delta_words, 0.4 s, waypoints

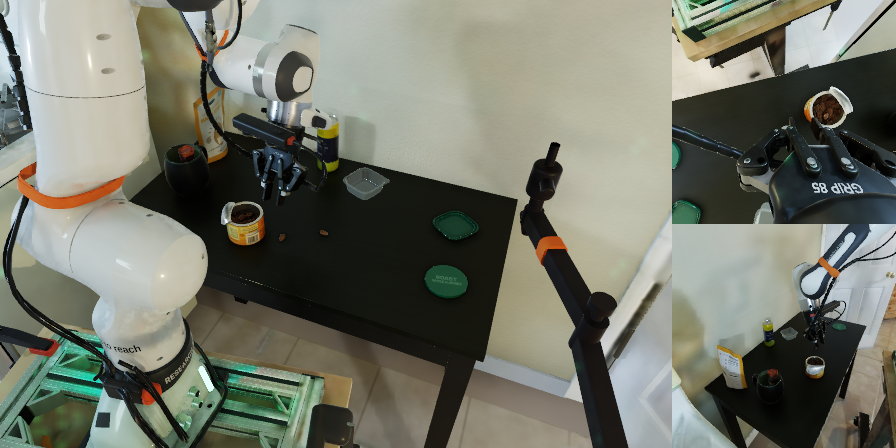R -126 674 844, -20 93 -31, -80 3 60, 34. Camera 792, 1 66 75, 100 -1 0

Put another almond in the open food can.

R right 24 down 75 away 12 tipnear 12 cw 1 tipleft 11 close 1
